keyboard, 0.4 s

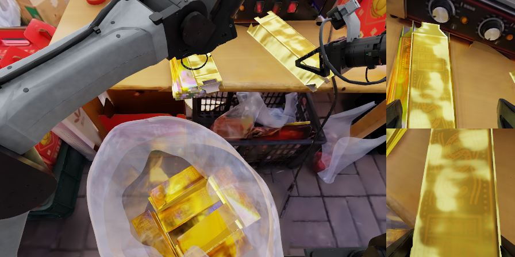R 280 383 408, -61 63 48, 76 27 60, 60. L 19 316 420, 3 59 81, 93 -31 19, 79. Camera 450, 1 87 49, 100 -1 0

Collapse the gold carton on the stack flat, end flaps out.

R> x2 L> a22 f31 s7 k1 j3
